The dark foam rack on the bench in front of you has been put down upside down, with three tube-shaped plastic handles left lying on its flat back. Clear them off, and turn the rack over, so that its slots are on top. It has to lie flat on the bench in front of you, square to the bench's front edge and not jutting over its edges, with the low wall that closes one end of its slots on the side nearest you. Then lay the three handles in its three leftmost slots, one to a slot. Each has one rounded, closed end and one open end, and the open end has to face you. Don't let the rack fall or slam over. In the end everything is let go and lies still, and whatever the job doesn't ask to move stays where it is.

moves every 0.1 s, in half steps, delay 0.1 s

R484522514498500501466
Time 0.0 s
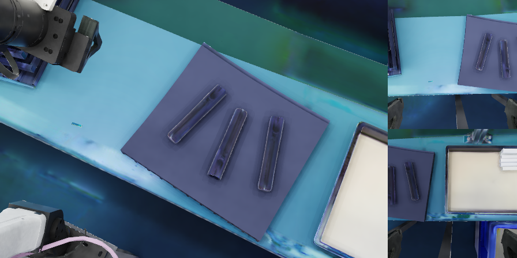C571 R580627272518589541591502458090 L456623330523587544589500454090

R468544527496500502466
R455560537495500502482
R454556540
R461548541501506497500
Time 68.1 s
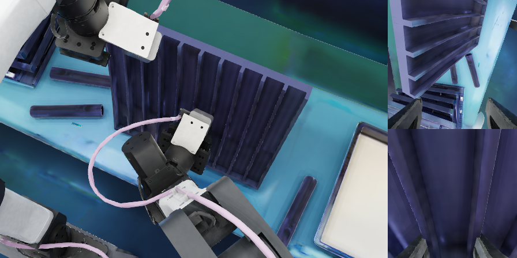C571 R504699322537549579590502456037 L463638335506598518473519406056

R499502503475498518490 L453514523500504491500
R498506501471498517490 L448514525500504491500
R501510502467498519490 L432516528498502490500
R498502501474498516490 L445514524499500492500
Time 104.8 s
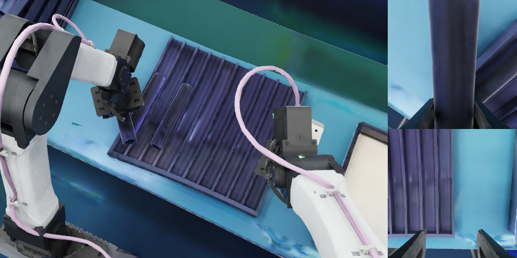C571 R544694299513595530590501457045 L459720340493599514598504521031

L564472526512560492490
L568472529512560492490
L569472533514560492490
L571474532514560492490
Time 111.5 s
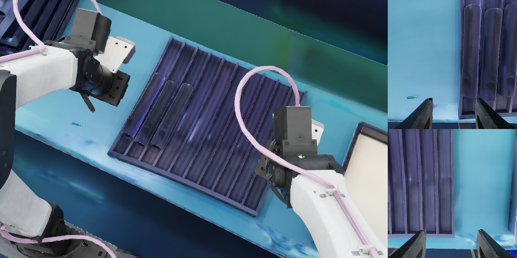C571 R544694299513595530590501457045 L457698343513595527591500458037

hold
hold
hold
hold
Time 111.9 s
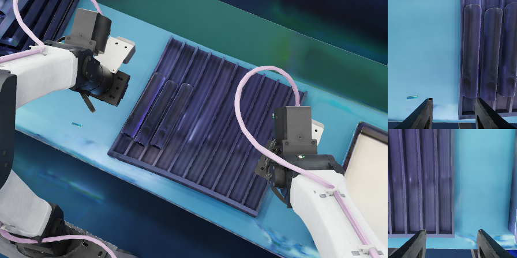C571 R544694299513595530590501457045 L457698343513595527591500458037

hold
hold
hold
hold
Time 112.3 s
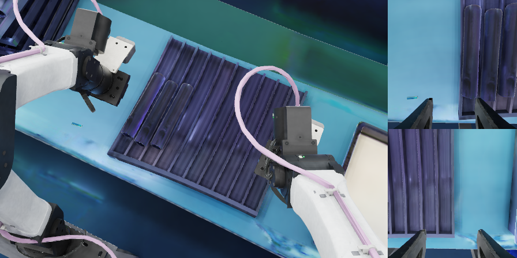C571 R544694299513595530590501457045 L457698343513595527591500458037

hold
hold
hold
hold
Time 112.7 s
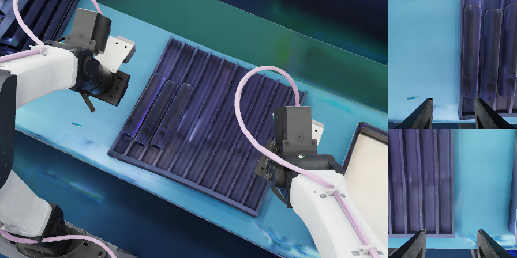C571 R544694299513595530590501457045 L457698343513595527591500458037

done
